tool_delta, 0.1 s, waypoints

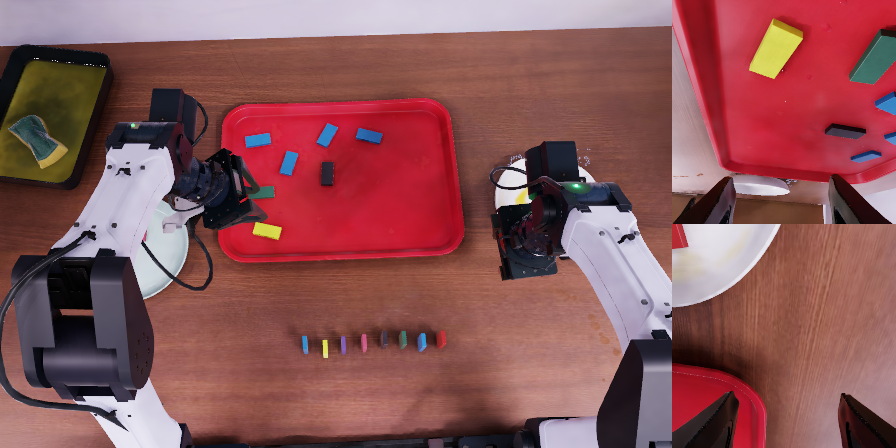R 254 820 273, -11 99 11, 13 13 -98, 47. L -121 800 347, 56 82 9, -24 5 97, 46. Camera 902, 0 93 36, 100 0 0

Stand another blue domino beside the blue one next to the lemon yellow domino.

R517487496501507501499 L501525493496499502500
